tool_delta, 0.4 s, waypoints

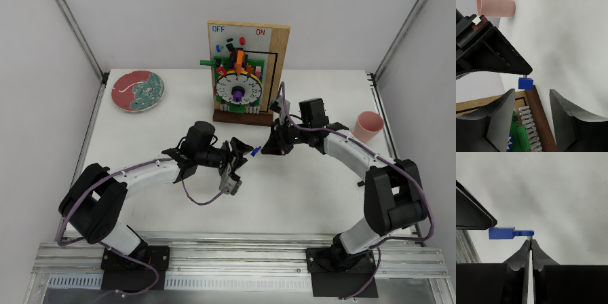R 109 826 481, -81 55 22, 51 46 73, 5. L 49 808 453, 91 41 5, -37 85 -37, 44. Camera 962, -1 87 50, 100 1 0

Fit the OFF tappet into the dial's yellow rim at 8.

R500500500500500500495 L499495515502498502501
